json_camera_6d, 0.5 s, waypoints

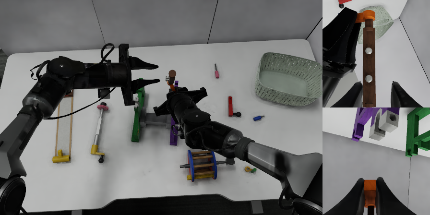R 38 -43 766, -19 -41 89, -93 37 -2, 10. L -21 -81 668, 87 -7 49, -11 -99 4, 26. Camera 861, -2 -43 -90
{"right": {"position": [0.038, -0.043, 0.766], "rotation": [0.321, 0.834, 0.450, -0.929, 0.370, -0.023], "gripper": 0.010}, "left": {"position": [-0.021, -0.081, 0.668], "rotation": [-0.487, 0.090, 0.869, -0.109, -0.993, 0.042], "gripper": 0.026}}

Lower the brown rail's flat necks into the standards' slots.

{"right": {"position": [0.040, -0.048, 0.767], "rotation": [0.231, 0.876, 0.423, -0.959, 0.279, -0.054], "gripper": 0.000}, "left": {"position": [-0.046, -0.054, 0.659], "rotation": [-0.640, -0.375, 0.671, 0.212, -0.925, -0.316], "gripper": 0.100}}
